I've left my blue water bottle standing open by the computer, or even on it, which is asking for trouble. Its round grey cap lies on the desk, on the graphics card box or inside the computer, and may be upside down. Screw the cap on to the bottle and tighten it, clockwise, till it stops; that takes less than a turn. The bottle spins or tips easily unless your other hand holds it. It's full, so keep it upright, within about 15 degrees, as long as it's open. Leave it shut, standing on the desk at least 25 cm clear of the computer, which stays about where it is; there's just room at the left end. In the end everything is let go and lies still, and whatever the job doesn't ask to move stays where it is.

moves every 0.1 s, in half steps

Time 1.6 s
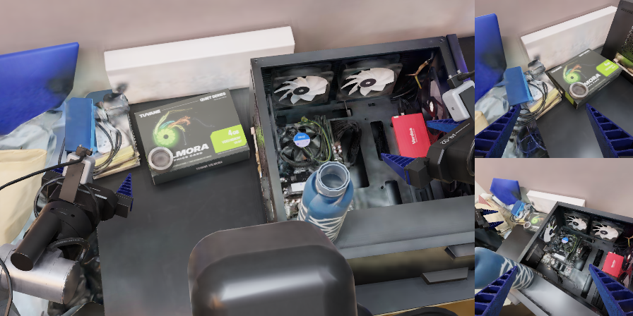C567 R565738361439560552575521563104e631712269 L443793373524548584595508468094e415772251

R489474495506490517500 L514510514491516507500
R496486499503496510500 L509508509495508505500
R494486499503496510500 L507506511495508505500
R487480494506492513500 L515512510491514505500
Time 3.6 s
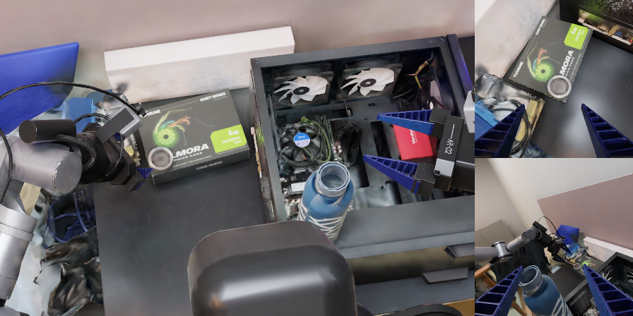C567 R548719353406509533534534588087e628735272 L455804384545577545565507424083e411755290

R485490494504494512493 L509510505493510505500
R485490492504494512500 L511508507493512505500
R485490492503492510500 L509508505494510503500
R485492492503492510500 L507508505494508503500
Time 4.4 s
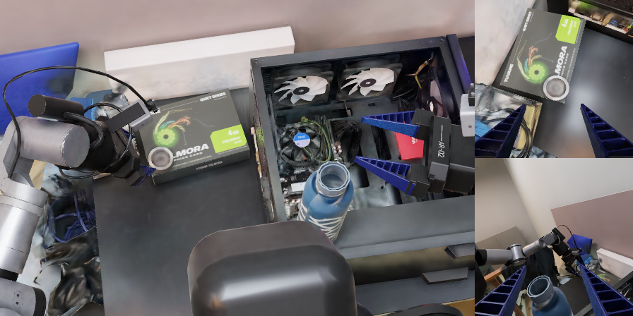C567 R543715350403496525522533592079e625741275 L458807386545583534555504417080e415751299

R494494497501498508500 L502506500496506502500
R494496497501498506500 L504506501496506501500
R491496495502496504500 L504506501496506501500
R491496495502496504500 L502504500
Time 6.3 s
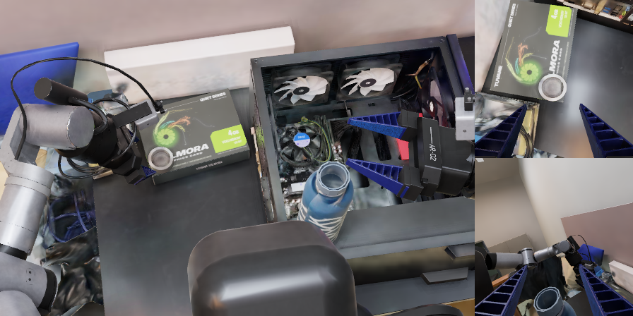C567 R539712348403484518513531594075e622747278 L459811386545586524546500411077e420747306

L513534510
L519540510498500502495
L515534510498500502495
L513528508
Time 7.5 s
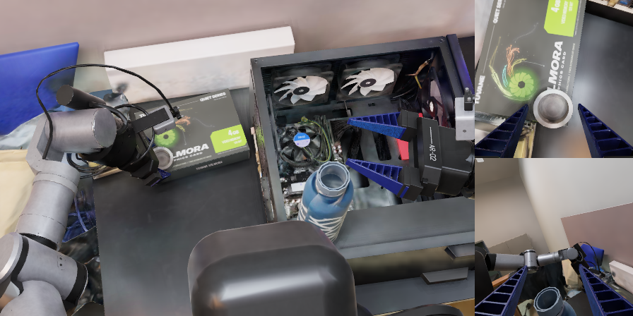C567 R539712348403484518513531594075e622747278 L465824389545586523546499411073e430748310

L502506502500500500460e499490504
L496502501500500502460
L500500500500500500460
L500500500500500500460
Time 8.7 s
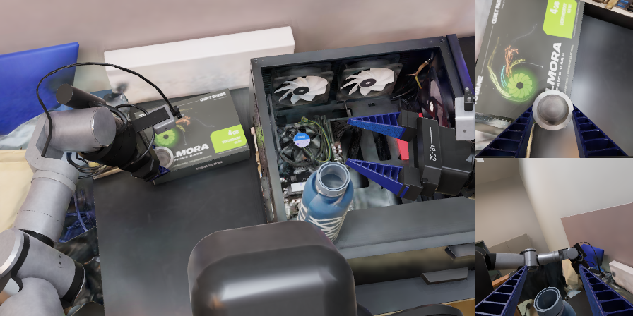C567 R539712348403484518513531594075e622747278 L465822389546586521547497412052e429746311

L499440504486486482490
L500442502481482476490
L508438497481480474490
L517432490478480473490
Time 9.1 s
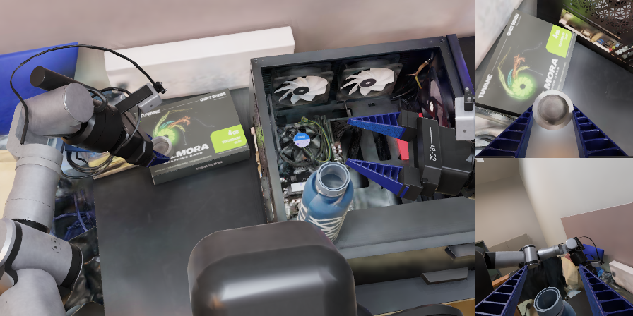C567 R539712348403484518513531594075e622747278 L467809388558579517556476420052e429741313

L530422482479482475490
L541414477481482474490
L556414465483484474490
L559416458481484476490
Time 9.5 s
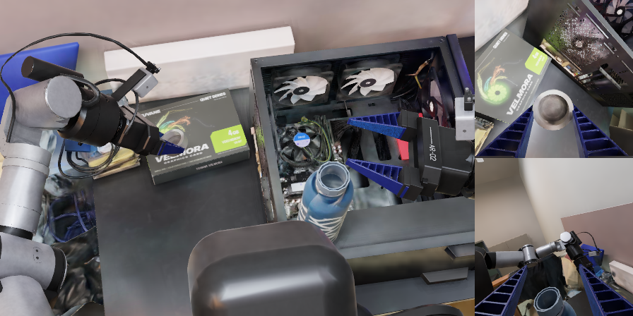C567 R539712348403484518513531594075e622747278 L474793384569571515560456433052e424741311

L563412458483486476490
L563410460485486476490
L561412458483486476490
L561412460483486476490
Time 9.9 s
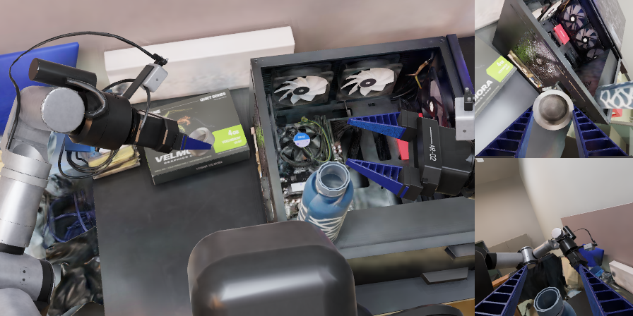C567 R539712348403484518513531594075e622747278 L490772374580558514556434450052e419745306

L562412462483484478490
L561412460483484478490
L561412460485484476490e507524489
L562412462485484476490e513524492
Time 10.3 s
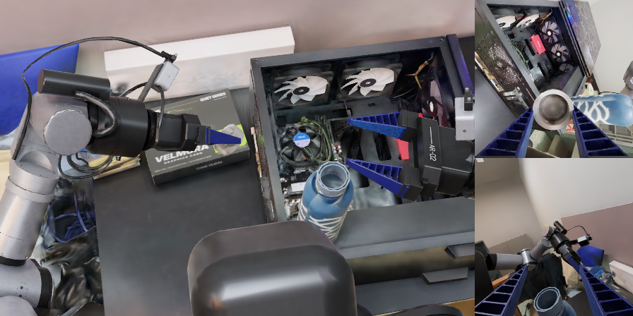C567 R539712348403484518513531594075e622747278 L503753366587546518549419467052e418748304

L564410462485484476490
L562410464485484476490
L562410464483484476490
L562410464483484476490
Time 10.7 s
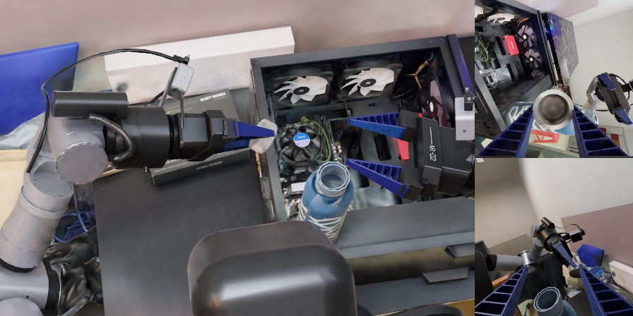C567 R539712348403484518513531594075e622747278 L516735359591533524537408486052e421750304

L562408462485486476490
L564408462485486478490
L564408464485484478490
L565406459485484476490
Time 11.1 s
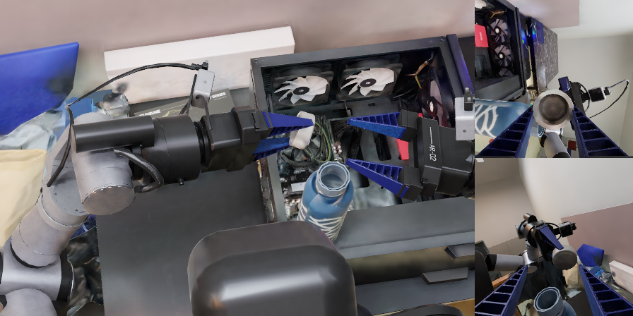C567 R539712348403484518513531594075e622747278 L527718353592522532523403501052e425749307

L539446473492492487490
L512484486
hold
Le508506499
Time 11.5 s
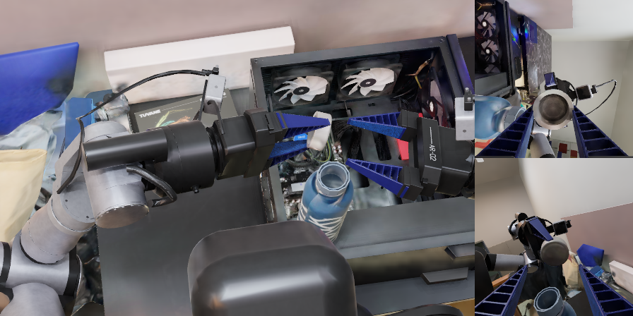C567 R539712348403484518513531594075e622747278 L532711350592517534517402505052e428748309

Le508506499
hold
hold
hold
R492500503500498500495
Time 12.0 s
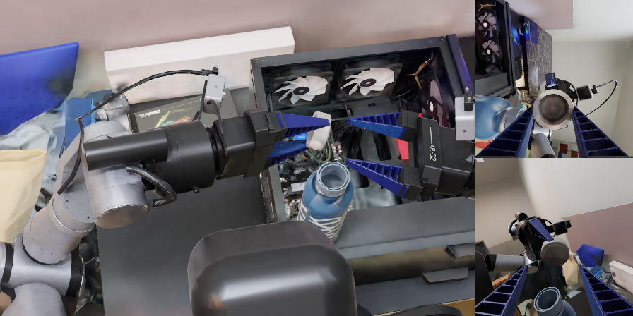C567 R539712348403484518513531594074e622747278 L532711350592518534517402505052e429748309

R484500504500498500495
R483500506
R482500504
R484500502
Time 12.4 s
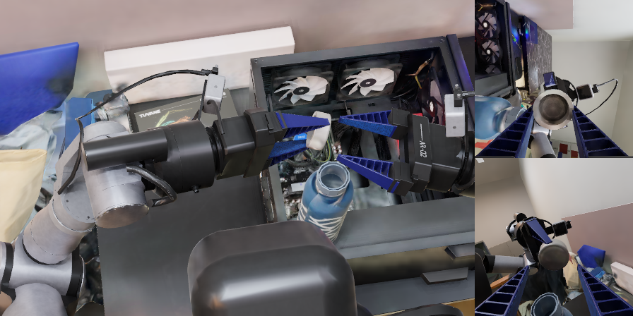C567 R536712349403484518512531594071e622747279 L532711350592518534517402505052e429748309

R484500502
R488498502
R490498501
R490498501
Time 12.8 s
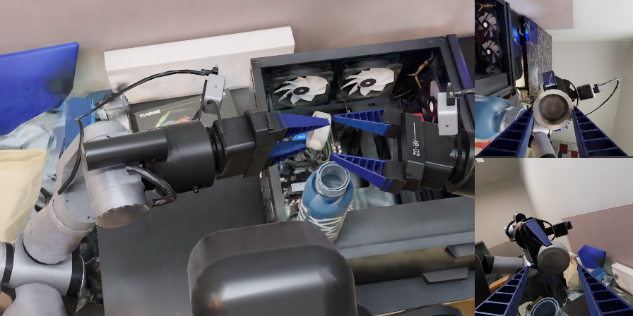C567 R534712349403484518512531594071e622747281 L532711350592518534517402505052e429748309

R490498501
R490500501
R490500501
R490498501
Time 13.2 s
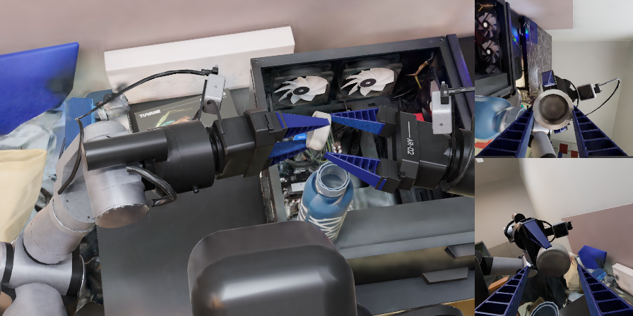C567 R532712350403484518512531594071e622747282 L532711350592518534517402505052e429748309

R490498501
R492498501
R492498501
R490498501
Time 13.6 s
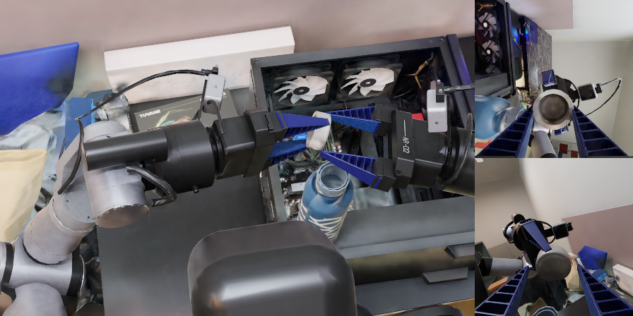C567 R530711350403484518512531594071e622746283 L532711350592518534517402505052e429748309

R490500501
R490500501
R492500501
R496498499502500500460
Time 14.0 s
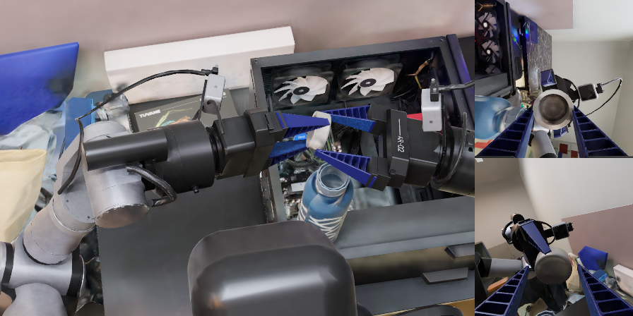C567 R528711350403484518512531594064e622746283 L532711350592518534517402505052e429748309

R498500500502500500460
R500500500500500500460
R500498500500500500460
R500498500500500500460
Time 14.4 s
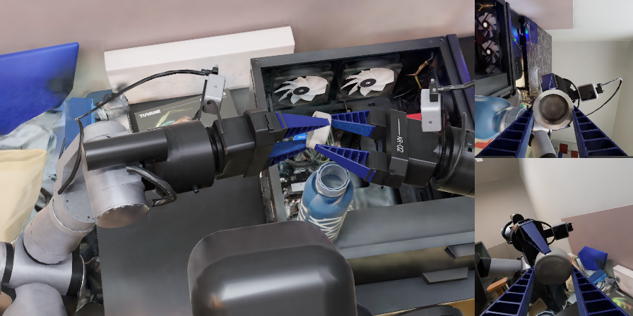C567 R528711350403484518512531594051e622746283 L532711350592518534517402505052e429748309

R500500500500500500460
hold
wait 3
L500500500500500500517
L500500500500500500517
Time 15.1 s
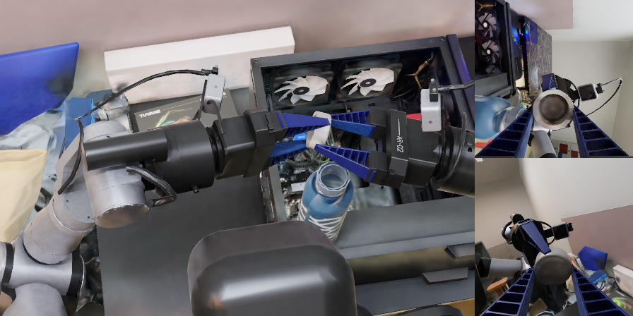C567 R528711350403484518512531594051e622746283 L532711350592518534517402505059e429748309

L500500500500500500514
hold
hold
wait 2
R510500497500500498490 L488498502500500500510
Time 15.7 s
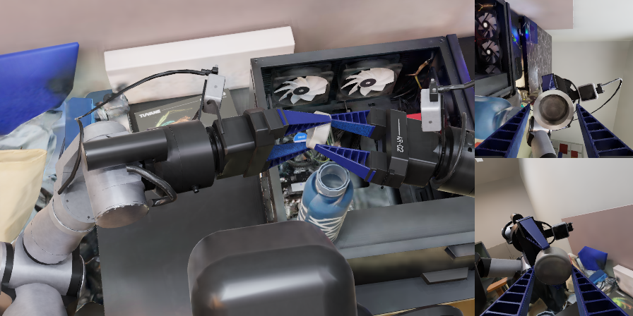C567 R529711350403484518512531594051e622746283 L532711350592518534517402505069e428748309

R519502493497502494490 L476496505502500500510
R526506495497502494490 L471494508502500500506
R523506493497502494490 L471496506
R520504497 L478498505
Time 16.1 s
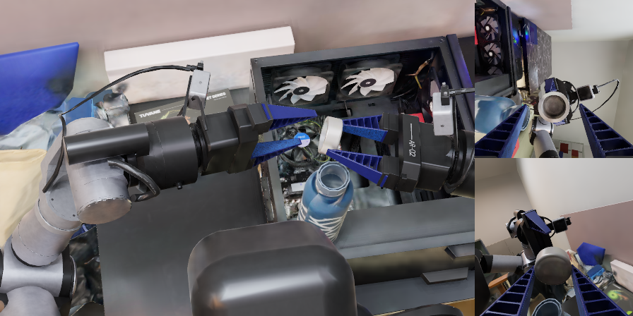C567 R533712348403487519514532594051e623744280 L527710351592517534517402504076e425749308

R513502492495504489490 L482506498508500503509
R509504489489506479490 L481512490517502506509
R506502485491506475490 L478516487521504505505
R506502485489506475490 L490518485523504505505
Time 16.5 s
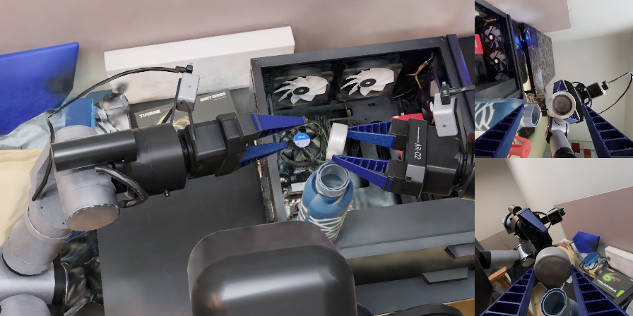C567 R534712346402500522521536591051e627737277 L523712350592517535520402493084e423750305

R506504485488506473490 L500522484523502507505
R504504485491506477490 L504520483521502507500
R504502485491506477490 L504520483521504505500
R506504485488506473490 L504522483523504507500
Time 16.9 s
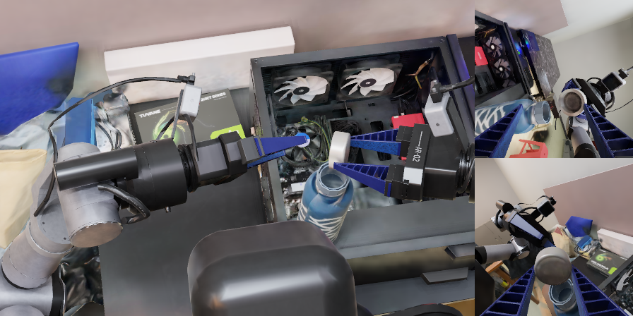C567 R535712343405518526531539587051e630726276 L523716347592515536524406477089e421754301

R506502487491506477490 L504522483521502505500
R504502487491506477490 L504522481521502505507
R504504485488506473490 L506524481523504507507
R504502487491504477490 L504520483521504507500
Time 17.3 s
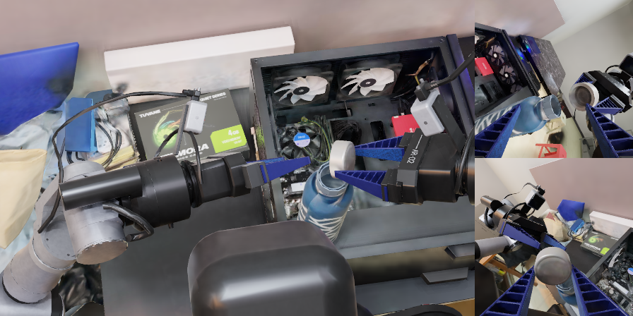C567 R536713340411537527542540582051e631716277 L524721344592513536528412461094e420758297

R505500491491506477490 L504522485521502507500
R505500493487508474490 L504524485525502507500
R503500494491506477490 L504522485521504505500
R503500496491506477490 L502522488521504505506
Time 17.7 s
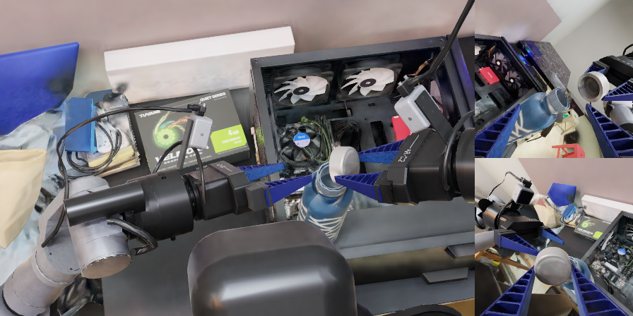C567 R537714338422556527553538576051e630704282 L525726341592511537531423445096e419761292

R503502494487506474490 L502524488525504507506
R502500498491504479490 L502522488519502506500
R502500500491506479490 L503522490519502508500
R502500500487508474490 L502524488525504509500
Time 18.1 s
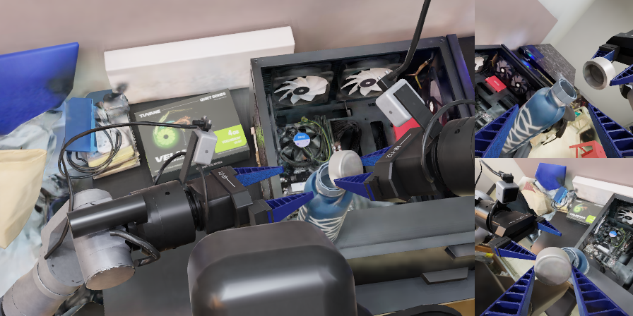C567 R538714337434571525563534570051e627693287 L525730339593510537534435432100e418764287

R500498500491506479490 L503520490519502506500e501514478
R500498502491506479490 L501522492519502506500e501516476
R500500502486506472490 L503524490527504507500
R499496504491504479490 L501520494519502506500
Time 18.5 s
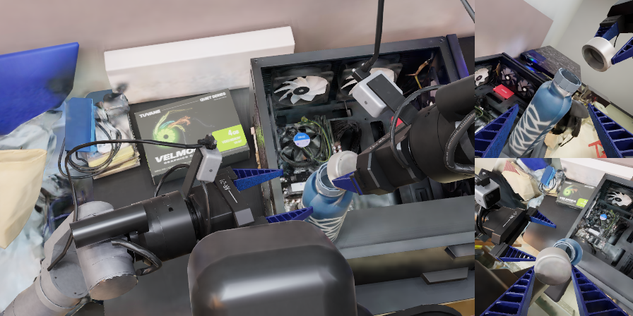C567 R538714337449583521571527565051e620682294 L525735338593508537535449421100e417766282

R499496504491506481490 L501520494517502506500
R499500504489506477490 L501520494523504507500
R497500506489504479490 L501522494519504506500
R499500506490506481490 L501520496517502504500
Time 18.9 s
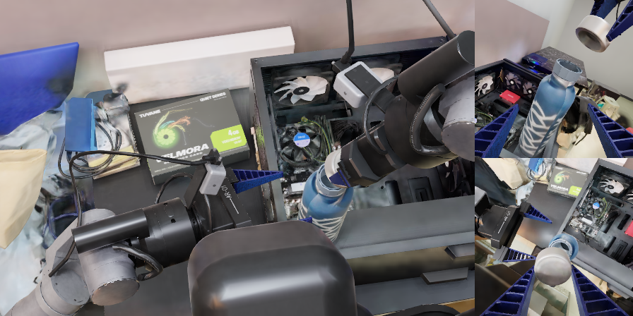C567 R538714337463591517577520560051e612673299 L525739337593506536536464414100e416767279

R499502506490506481490 L502520498517502506500
R497502506490506483490 L500518498517502506500
R499502506492506485490 L500516498513502504500
R499502504492504485490 L501516496510502503500
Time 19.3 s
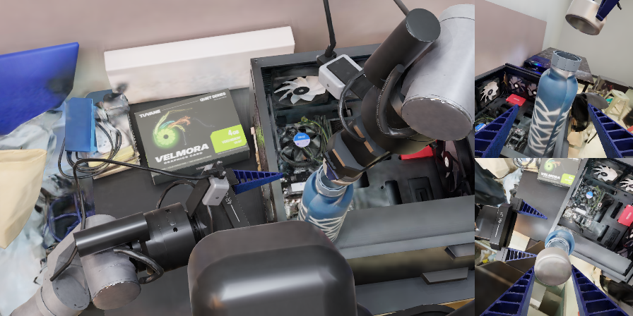C567 R538714338475596512581514557051e605667303 L525742337593506536536475410100e414767276

R499502504492504487490 L502514498512502502500
R501502506493504489490 L500512498510502503500
R501502504493504489490 L500512498508502503500
R499502504495504489490 L502510498508502503500
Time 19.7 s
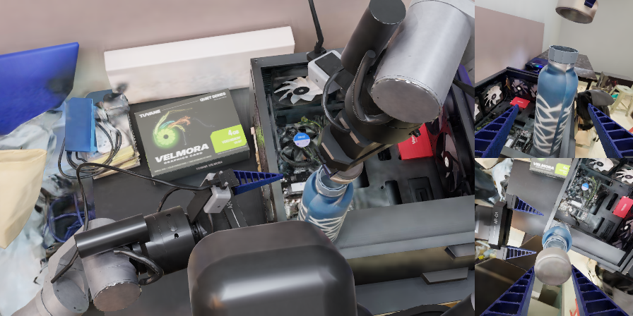C567 R538714339483598508583509554051e599664306 L525744337594505535535484408100e413767275

R499502504495504491490e474480499 L502510498506502503500
R501502504495502495490e479482495 L500508498504500501500
R501500504497502494490 L500508498506500501500
R498500502497504492490 L500508498508502503500
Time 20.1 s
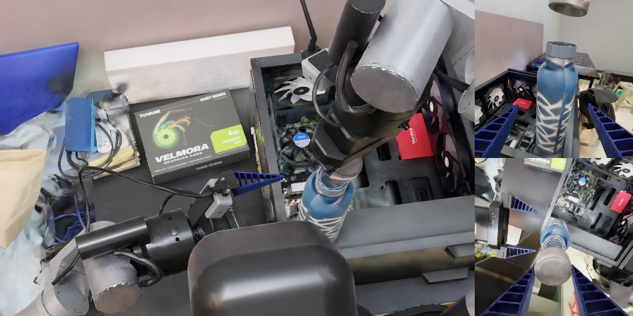C567 R538715339489599506585507553051e594661306 L525746336594504535535489407100e413767274

R498500502495504491490 L500508498506502503500
R501500504495502491490 L500508498508500503500
R501502504495502491490 L502508498508500503500
R499502504495502491490 L502510498508502501500
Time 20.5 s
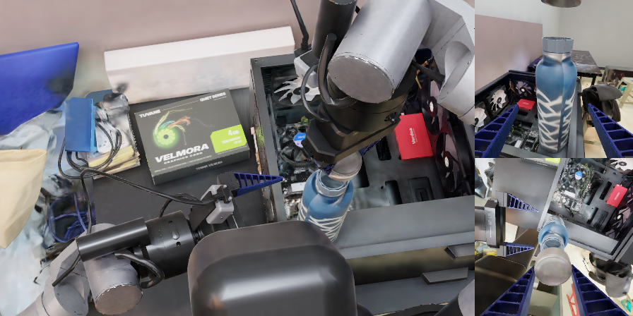C567 R537714340496600503586502551051e589659307 L526747336594504534535496406100e412766273

R499502504495504491490e469482496 L502508498508502501500
R500502502495504493490e471482492 L500510498506500503500
R501498504 L500504498
hold
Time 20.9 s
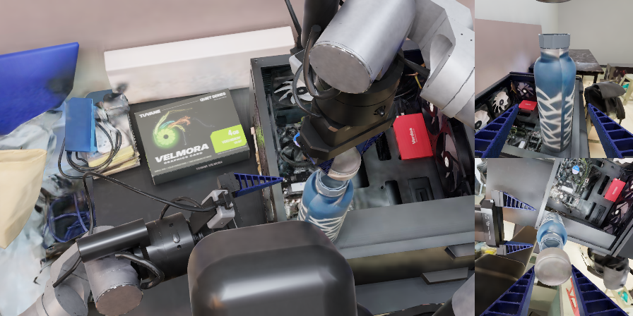C567 R537714340500600500587500550051e585656307 L526748336594504534534500406100e412767273

hold
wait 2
L521504505
L542508511
L548506512
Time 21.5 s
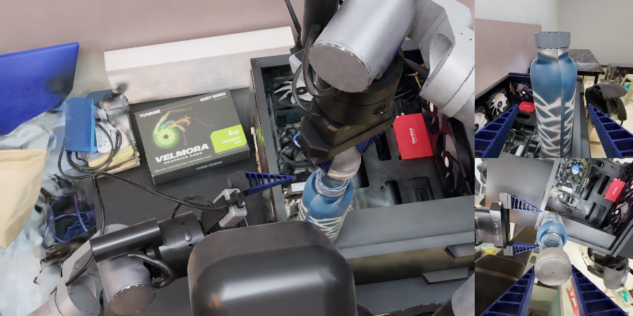C567 R537714340500600500587500550051e584656307 L530749337594504535535500406100e415769274

L540504513
L532502512
L525502509
L521502507
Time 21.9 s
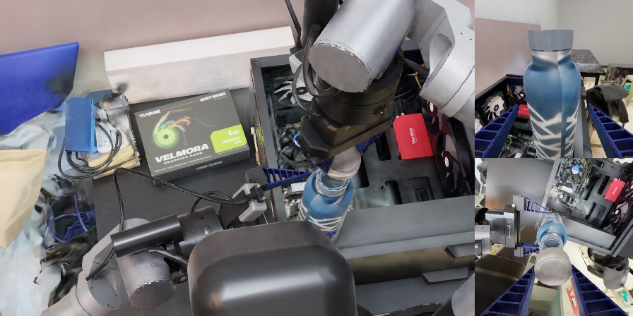C567 R537714340500600500587500550051e584656307 L537750339594504534534500406100e422771278

L517500506
L515500506
L515500506
L515502506
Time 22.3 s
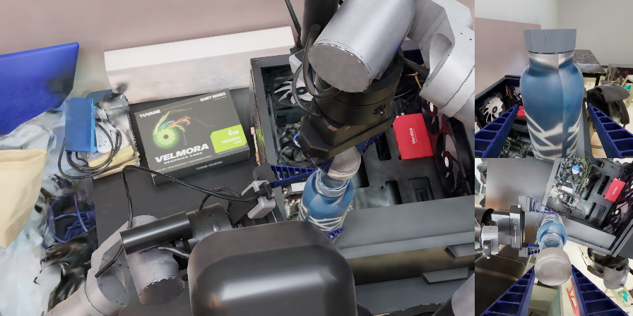C567 R537714340500600500587500550051e584656307 L540750341594504534534500406100e425772280

L515502504
L510500503
L504500501500502500460
L502500502500502500460
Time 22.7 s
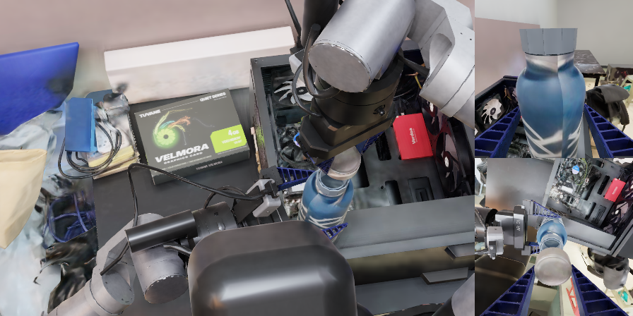C567 R537714340500600500587500550051e584656307 L541750341594504534534500406079e427772281

L500500502500500500471
L500498500500500500488
L500500500500500500488
L500500500500500500488
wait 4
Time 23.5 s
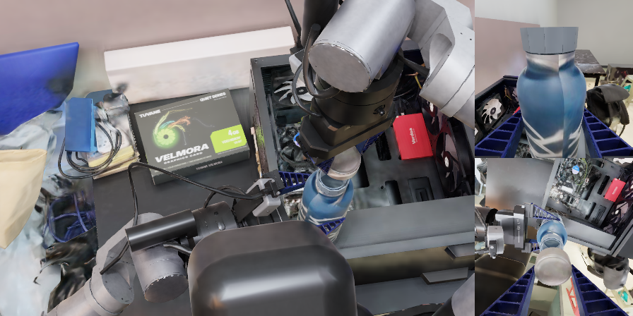C567 R537714340500600500587500550051e585656307 L541750341594504534534500406071e427772281

R500512500500500500505
R498524498
R500528498
R500526500
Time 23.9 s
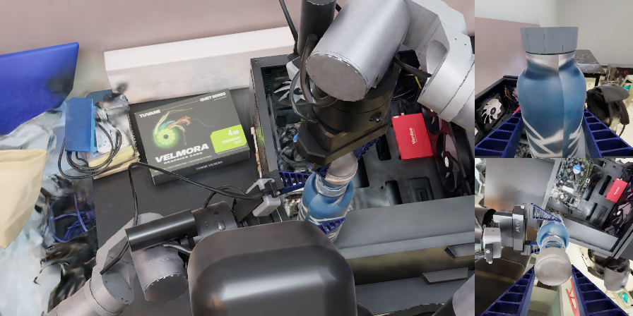C567 R537718340500600501587500550051e585657307 L541750341594504534534500406071e427772281

R500518500
R502516500e497494490
R502518500e497492490
R502518500
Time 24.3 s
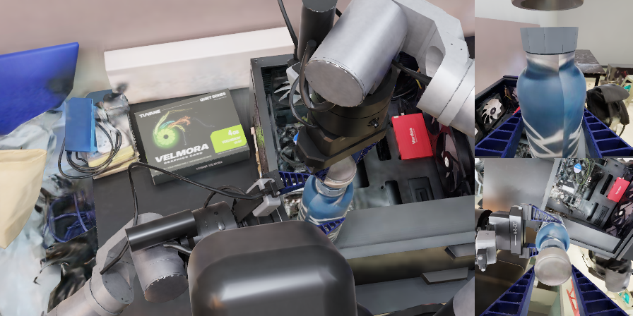C567 R537722340500600500587500550051e585656306 L541750341594504534534500406071e427772281

R500516500
R500514500
R500516500
R500514500
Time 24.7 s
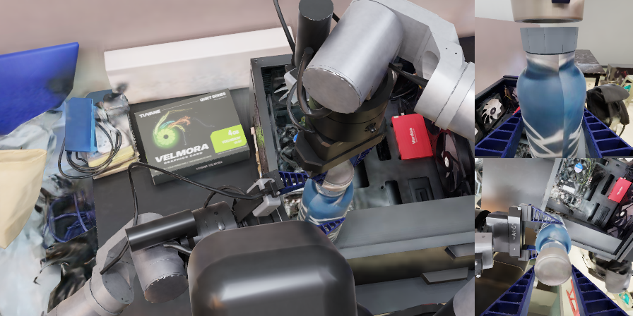C567 R536724340500600501587500550051e585656306 L541750341594504534534500406071e427772281

R502512500
R502508500
R502508500e495496495
R500510502e495494495
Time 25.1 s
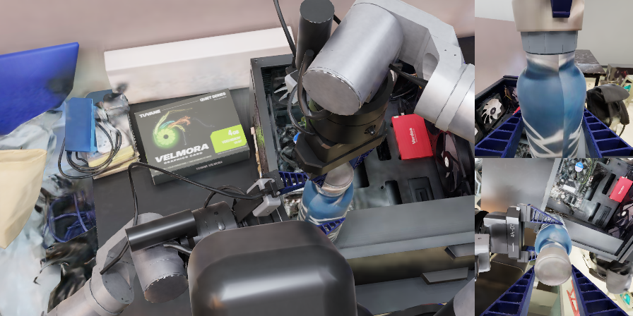C567 R537726340500600500587500550051e586656306 L541750341594504534534500406071e427772281

R500510500
R500510500
R500510500
R502510500
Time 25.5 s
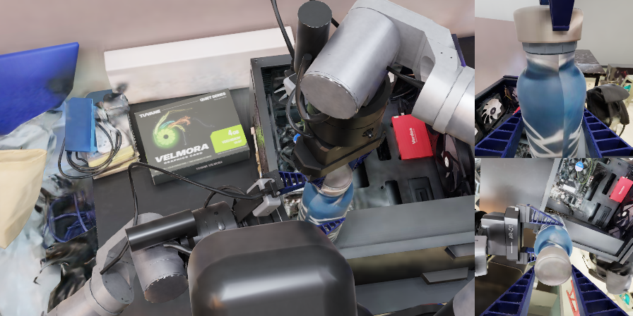C567 R537727340500600500587500550051e585656305 L541750341594504534534500406071e427772281

R502510500
R502512500
R502514500
R502516500
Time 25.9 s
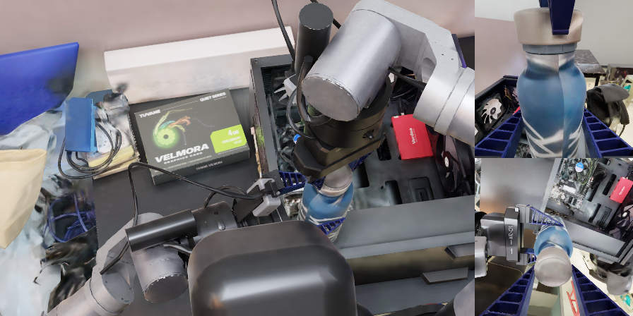C567 R536728340499600501587500550051e586656305 L541750341594504534534500406071e427772281

R502514500
R502512500
R502510500
R502510500
R502510500
R502510500
R502510500
R502510500
R502510500
R502510500
R502510500
R502510500
R502510500
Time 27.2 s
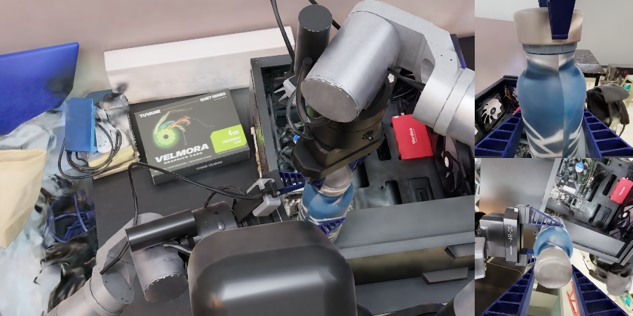C567 R536728340499600501587500550051e586656305 L541750341594504534534500406071e427772281

R502510500498544498507
R502510500498586498500
R502506500498598500500
R502504500500600500500
